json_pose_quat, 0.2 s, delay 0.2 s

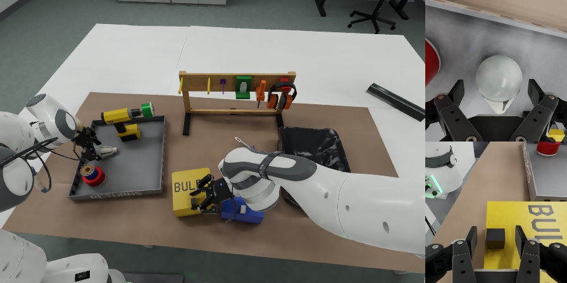R 289 110 108, -19 80 -58, 97 24 1, 50. L 501 580 43, 7 -16 -99, 92 39 0, 86. Camera 17 7 866, 58 7 -81, 10 -100 -1
{"right": {"position": [0.289, 0.110, 0.108], "rotation": [0.359, -0.546, -0.700, -0.288], "gripper": 0.050}, "left": {"position": [0.501, 0.580, 0.043], "rotation": [0.073, 0.551, 0.830, -0.046], "gripper": 0.086}}

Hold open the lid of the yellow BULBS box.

{"right": {"position": [0.288, 0.108, 0.110], "rotation": [0.359, -0.545, -0.700, -0.290]}, "left": {"position": [0.502, 0.580, 0.044], "rotation": [0.073, 0.551, 0.830, -0.044], "gripper": 0.085}}
